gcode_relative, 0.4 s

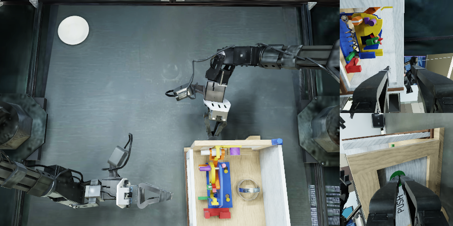R -40 -106 108, -87 14 -48, 47 -7 -88, 0. L -176 7 156, 4 -100 4, 1 4 100, 31. Camera -122 3 857, 20 0 -98, 1 -100 0

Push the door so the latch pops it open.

T1 G91 G1 X10.7 Y-2.8 Z0.3 A0.3 B-0.3 C-2.2 S0.0
T2 G91 G1 X0.0 Y0.0 Z0.0 A0.0 B0.0 C0.0 S31.8
